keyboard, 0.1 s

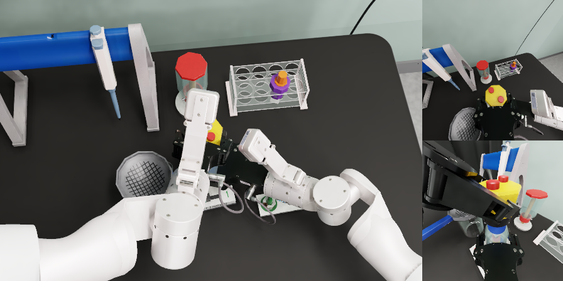R -10 919 357, -85 31 43, 45 0 89, 58. L -11 806 355, 14 59 80, 98 1 -18, 56. Camera 1007, 0 92 39, 100 0 0

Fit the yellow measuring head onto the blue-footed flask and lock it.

R> x13 L> f1 x12
